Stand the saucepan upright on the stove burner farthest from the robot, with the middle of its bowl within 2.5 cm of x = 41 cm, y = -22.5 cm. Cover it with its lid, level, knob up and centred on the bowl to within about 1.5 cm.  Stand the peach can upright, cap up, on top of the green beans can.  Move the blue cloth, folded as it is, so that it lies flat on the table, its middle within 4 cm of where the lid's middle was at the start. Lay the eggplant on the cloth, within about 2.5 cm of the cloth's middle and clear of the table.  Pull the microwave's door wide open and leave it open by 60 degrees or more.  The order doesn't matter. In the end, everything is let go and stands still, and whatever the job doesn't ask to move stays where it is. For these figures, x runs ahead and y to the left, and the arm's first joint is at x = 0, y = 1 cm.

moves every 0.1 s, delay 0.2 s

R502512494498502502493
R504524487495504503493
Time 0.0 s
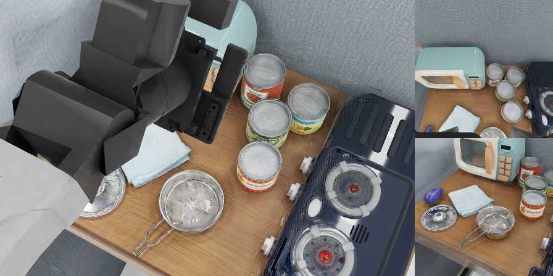C565 R493628318534568565589500454074

R506548475491508507484
R509568463486512510489
R510580457484515512479
R510581457484516513492
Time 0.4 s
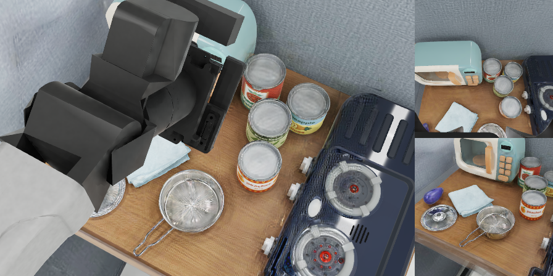C565 R494635315535571561587500450053

R511574462486514511484
R512568466488513509500
R509552475491509506495
R507539481494506503505
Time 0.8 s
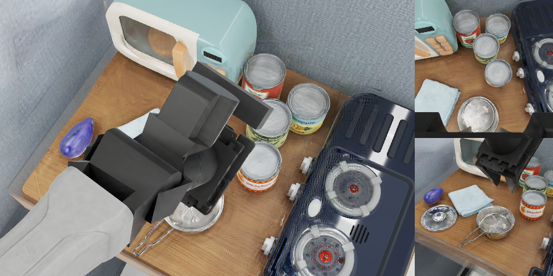C565 R497658301532585542578501438031

R505522491497503501500
R503513495
R501509496
R500510495
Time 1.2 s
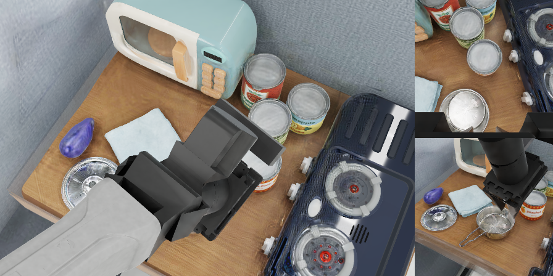C565 R499668296531588535574501433032

R499510494
R498511493497501501500
R497510493497501501500
R498507494
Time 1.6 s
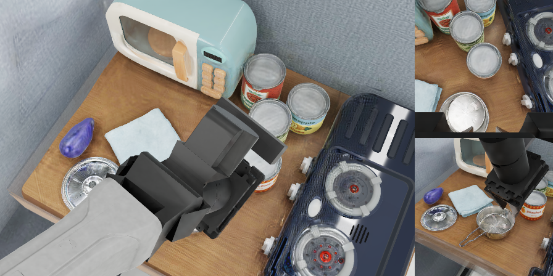C565 R500669297532588536574501433032

R500502498
hold
hold
hold
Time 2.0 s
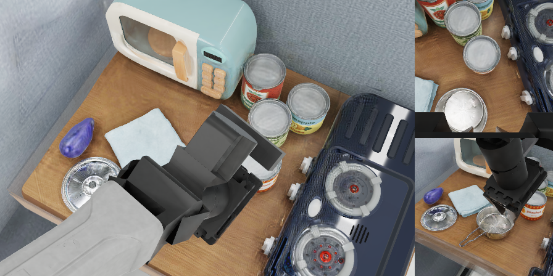C565 R499671295532589534573500432032

hold
R503509503
R507518506
R507529506
R505535504
R503528504
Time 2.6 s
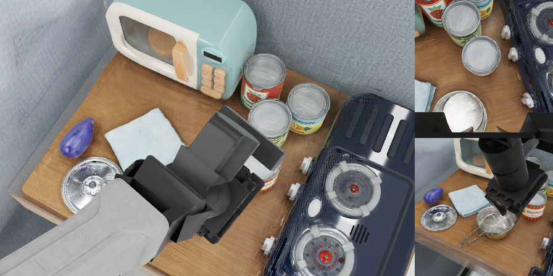C565 R500674296531589533573500432032

R505519505503499498500
R506510507504499497500
R506508507504499497500
R503506506503499498468
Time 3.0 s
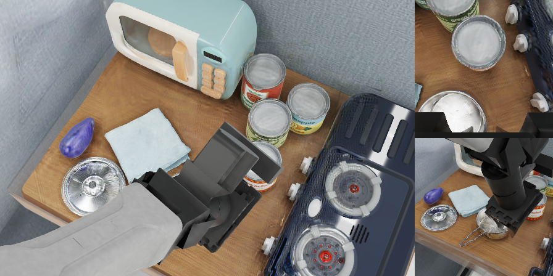C565 R500684295530590531573499432032

R502504504502499499468
R501501503501499499481
R500500502501499500494
R500500502501499500494
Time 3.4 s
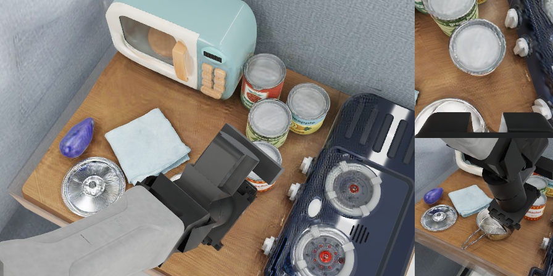C565 R501686296532589533573499432006

R500500502501499500494
R499487501
R499474501
R500456500
R502439501
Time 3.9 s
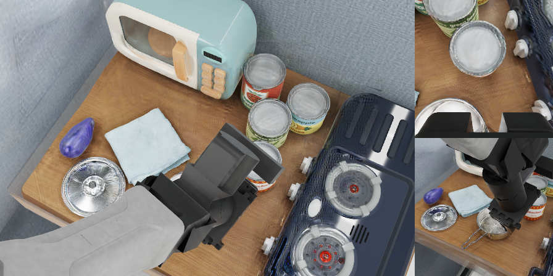C565 R501685296532589533573499432006

R506444501
R507458497
R500481492497500504494
R493494491496499505494
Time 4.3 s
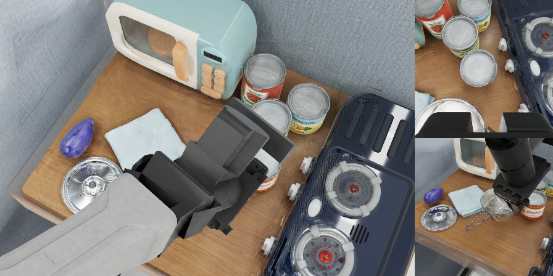C565 R505670299536586536573499432006

R490498494497499505494
R493497497499499503494
R495496500
R496495501
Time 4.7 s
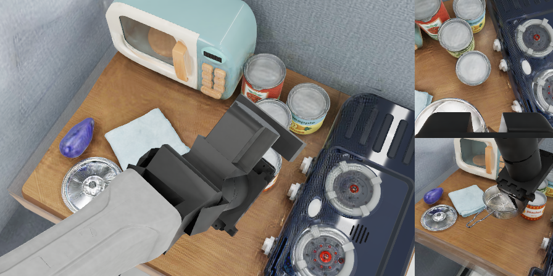C565 R505667296534588534572498431006

R497495501
R498494502
R500494503
R501496502
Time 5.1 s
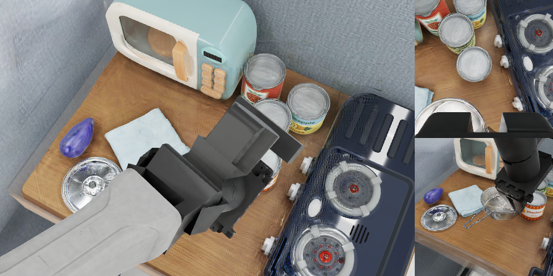C565 R504668296532589533573499431006

R501497501
R501498501
hold
hold
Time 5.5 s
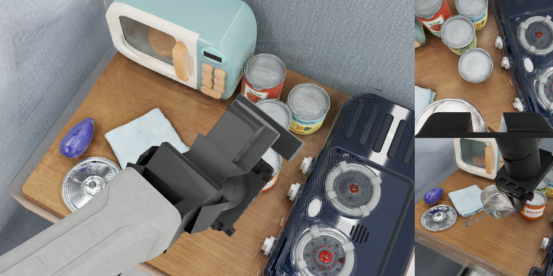C565 R504667296532589534573499432006

hold
R513499500
R526499500500502500494
R551500500499504500494
R568504499498505501494
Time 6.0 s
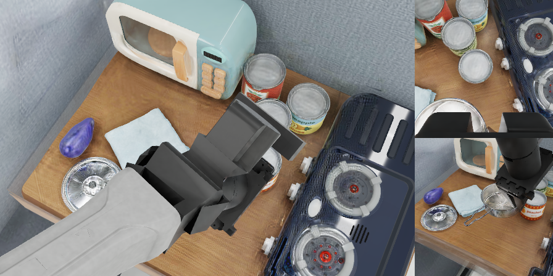C565 R506666297533588534573500431006

R577506498498505501494
R578506498499505501494
R576505499499504501494
R574506500498504502494
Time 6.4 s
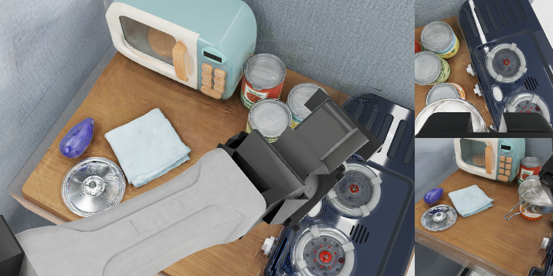C565 R528664297536588531566500425006

R564510499498503503494
R554513497498503504494
R530522495497502505494
R513529495497500506494
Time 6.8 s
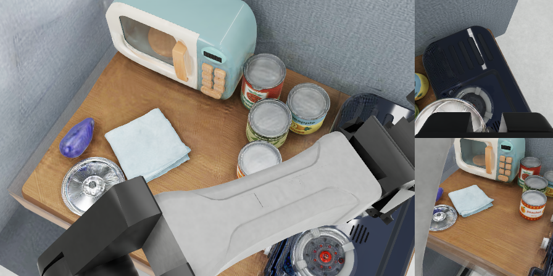C565 R555663299541586530561499421006

R499532496497499506494
R497530497497499505494
R497525499498499504494
R497522498498499504494
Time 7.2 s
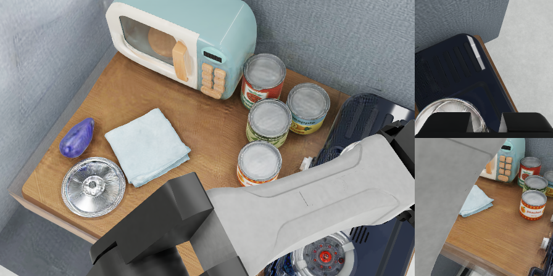C565 R562666299540587529560499420006

R497522498498499504494
R497522499498499504494
R497521499498499503494
R497520499498499503494
R497518498498500503494
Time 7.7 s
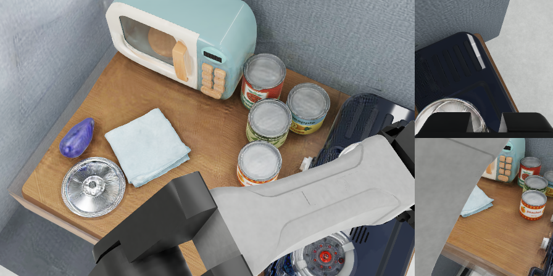C565 R562667299540587529560499420006

R498512498
R499505499
hold
R501498501
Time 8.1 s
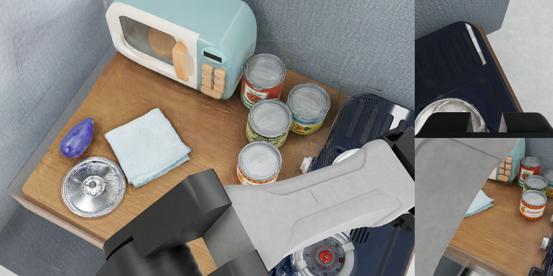C565 R561672298537589527560500420006

R501497500
R501497500
R501498499
R500498499
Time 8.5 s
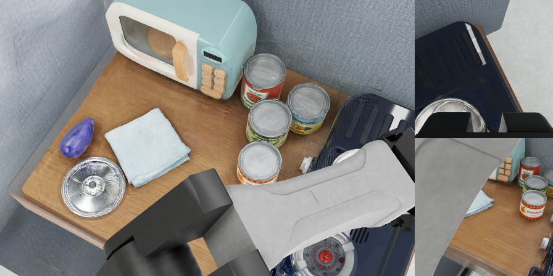C565 R561672298537589527560500420006

R500498500
R500498500
R500498499
R501498499
R500498499500500500520
R500497500500500500520
R500497500500500500519
R500497500
R500487500
R500478500
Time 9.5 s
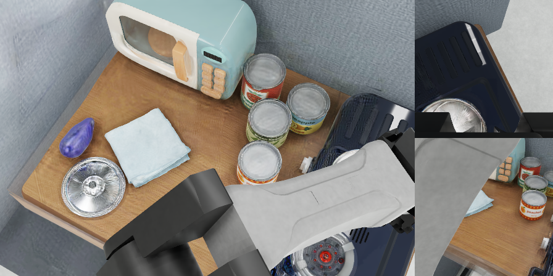C565 R561672298537589527560500420026

R498467498
R495460496
R490464494
R487468492
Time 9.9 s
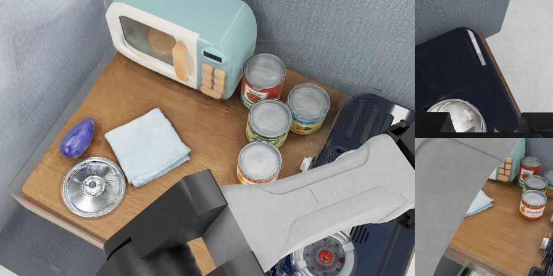C565 R562667299537589528560499420026

R489479493
R492489494
R495494496
R497495497
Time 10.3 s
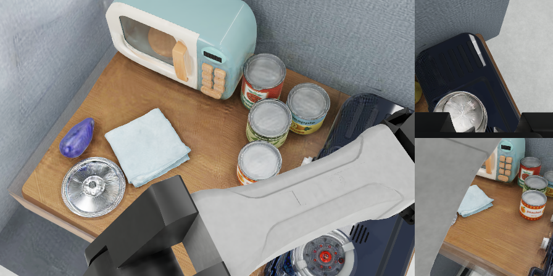C565 R560659298538588528560499420026

R498495497
R499495497
R500495498
R501494499
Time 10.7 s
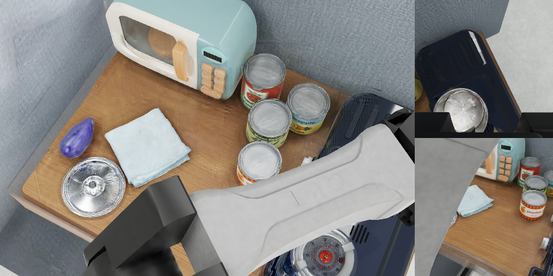C565 R559659297536589527560500420026

R501495499
R500496500
hold
hold
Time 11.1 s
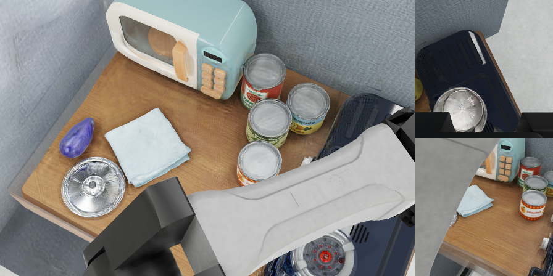C565 R559658297537589527560499420026

R500502500
R500502500
R500502500
R500502500
R500502500
R500502500
R500502500
R500502500
R487504502500497501500
R475506504499495501500
R448510509498490502500
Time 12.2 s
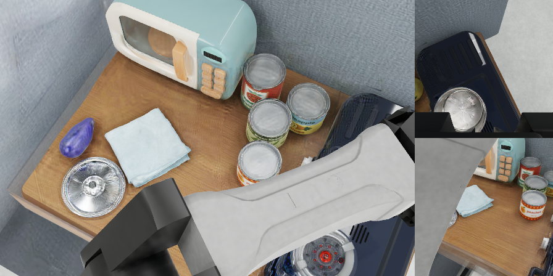C565 R559658296537589527560499420026

R431511515497485501500
R420510521497482500500
R419510523498481499500
R423511520498482499500
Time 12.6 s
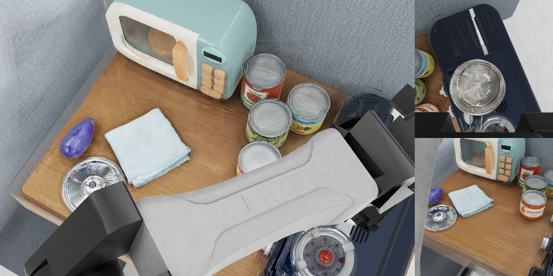C565 R541661296530592527568500426026

R424514517497483500500
R423516516497483500500
R421517515497484501500
R419517514496486501500
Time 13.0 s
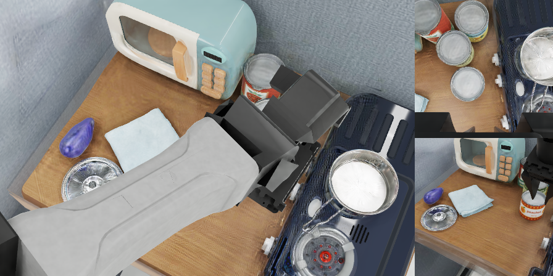C565 R513664301521593530583499444026

R420516514496487501500
R419518513496488501500
R419520512496489502500
R427522510497493502500
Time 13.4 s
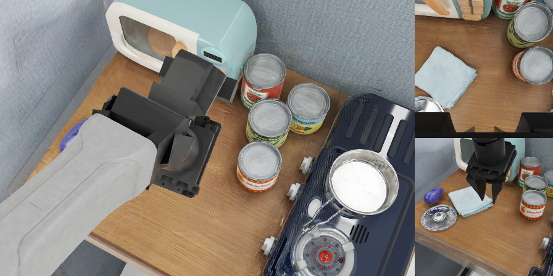C565 R484668305512595530594499465026

R435523510498497501500
R453521508499501500500
R467520506499503500500
R484516503499505500500
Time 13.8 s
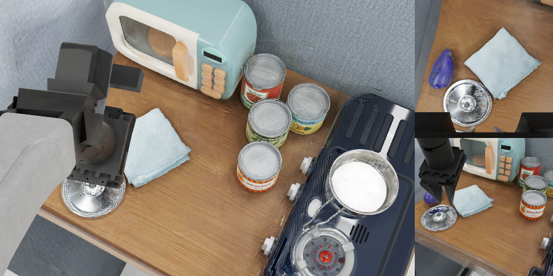C565 R459672307505596528598500481026

R495513501499505499500
R500510500499504499500
R501510499499503499500
R500510499499503499500
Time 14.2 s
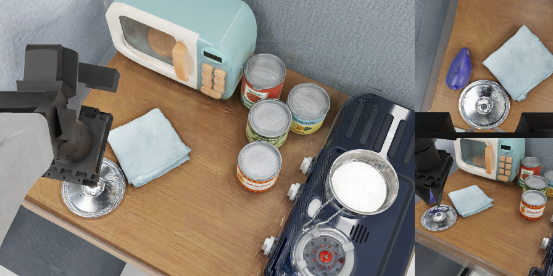C565 R453674309504596528598501480026

R500510498498502499500
R500508498
R500505499
hold
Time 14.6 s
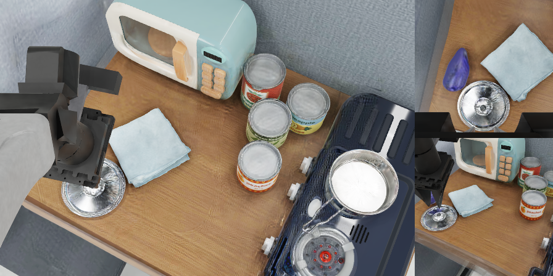C565 R454676309505596527598501478026

hold
hold
hold
hold
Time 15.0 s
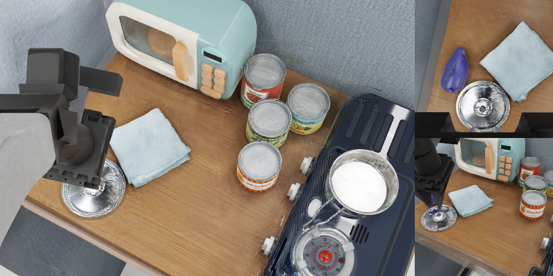C565 R454677309506596526597500478026

R500511505
R500523510
R500527509
R500525507
R500515507503500500500
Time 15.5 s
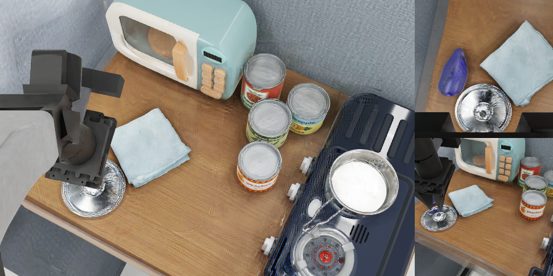C565 R454681309506597525597500478026

R500510509504500500500
R500505508504500500500
R500503506
R500501504
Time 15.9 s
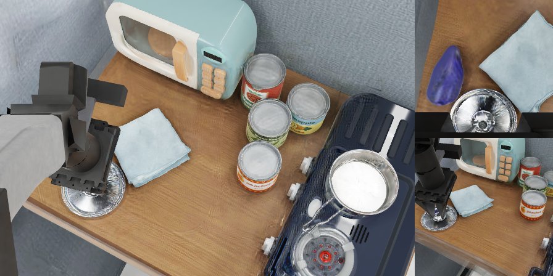C565 R454687310506597525597499478026

R500500503
R500500502
hold
hold
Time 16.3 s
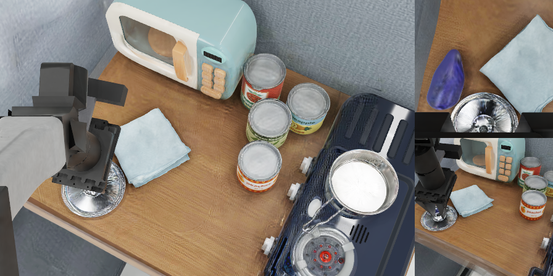C565 R454687311506596527597500478026

R500501501
R500503501
R500504501500500500494
R499505501500500500494
R499505501500500500477
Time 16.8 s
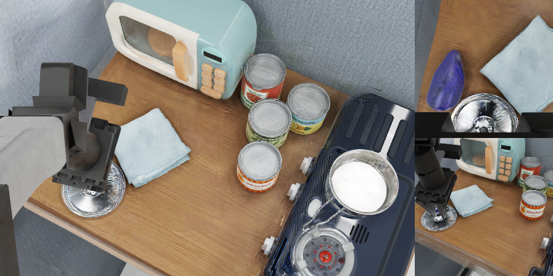C565 R454688311506596527597500477024

R498505500500500501480
R498505499499500501487
R499505498499500501489
R499505498499500501489
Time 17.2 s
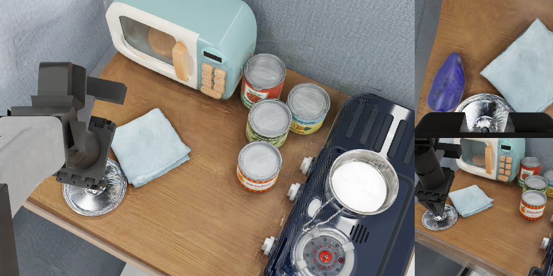C565 R454688312507596528597499478011

R499505498499500501489
R502497495
R505488491
R509472490
R514456490
R514451494
R511452500
R505467498
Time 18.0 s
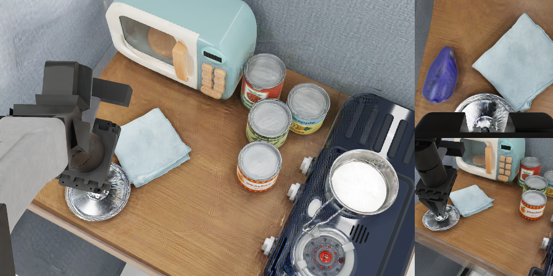C565 R456683309508596525597499476011

R501480494499497501490
R500487493498498501490
R500487497
R500487500
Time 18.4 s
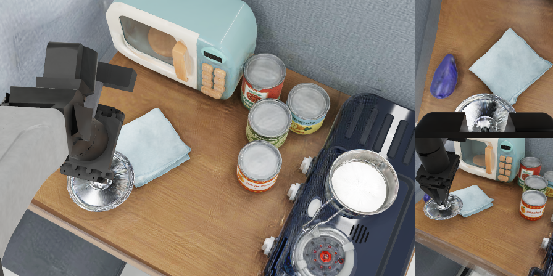C565 R458676310508596526597499476011

R500487502
R500488503503498500490
R501490503503499500490
R501494501
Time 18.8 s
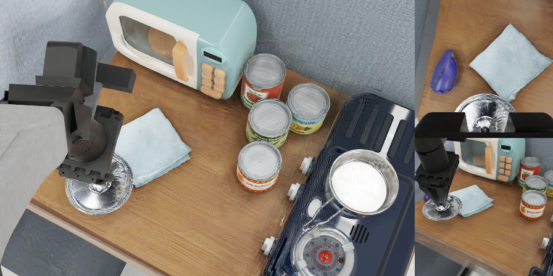C565 R458675309507597525597499477011

hold
hold
R512498499500502500490
R524494499500505500490
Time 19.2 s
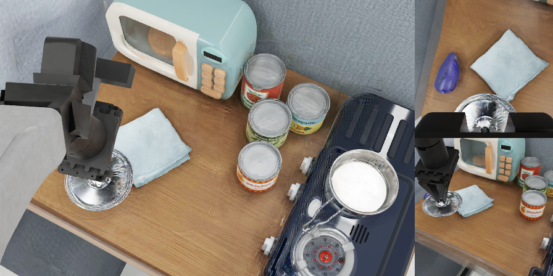C565 R458672309507596527597499478011

R547488497500509499490
R563483497500511499490
R573481495500512499490
R575483494498511500490
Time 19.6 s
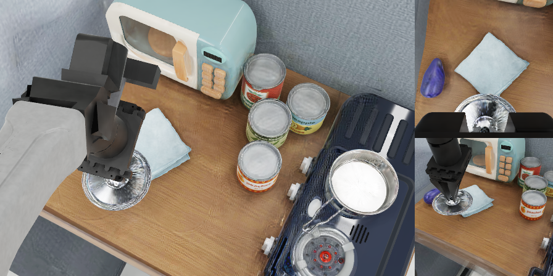C565 R468670309509596527595500469011

R573490492496510501490
R571495491496510502490
R571500490496511502490
R571502491497511502490
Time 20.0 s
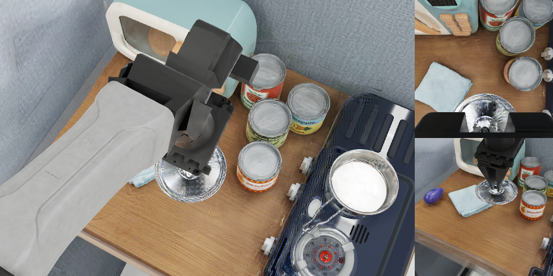C565 R495662309516595527588499452011

R572504493497512502490
R573505494498512503490
R572507494498513503490
R571508493498513503490
